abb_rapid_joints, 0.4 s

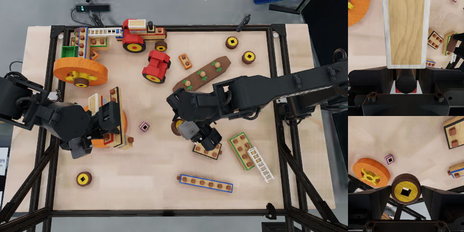R joints 10 95 80 -43 -4 -32, -79 -44 189, -16 50 -85, -75 -62 -23, 52. L joints -20 76 76 -58 -2 56, -107 148 250, -15 -51 -84, 29 -84 46, 31. Camera -172 -22 805, 20 0 -98, -1 -100 0
T_ROB_R: MoveAbsJ [10.0,94.9,79.9,-42.9,-4.2,-32.2], vmax, fine, tool0;
T_ROB_R: g_MoveTo 51.6;
T_ROB_L: MoveAbsJ [-19.9,75.6,76.0,-58.0,-1.9,56.1], vmax, fine, tool0;
T_ROB_L: g_MoveTo 31.3;

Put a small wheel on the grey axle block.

T_ROB_R: MoveAbsJ [10.1,95.3,79.5,-39.6,-4.4,-30.4], vmax, fine, tool0;
T_ROB_R: g_MoveTo 10.9;
T_ROB_L: g_MoveTo 0.0;
